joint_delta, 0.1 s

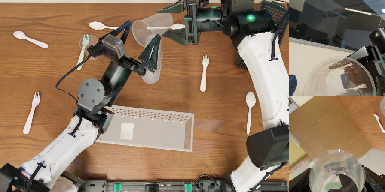R joints 12 106 108 -45 -63 84, 412 -17 364, 15 94 -31, -59 -17 -79, 54. L joints -30 77 41 58 4 -18, 366 36 388, 78 -51 36, -61 -75 27, 89. Camera 25 35 904, 33 -1 -94, 0 -100 1

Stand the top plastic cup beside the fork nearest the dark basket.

R500500500500500500499 L503503499501506499501
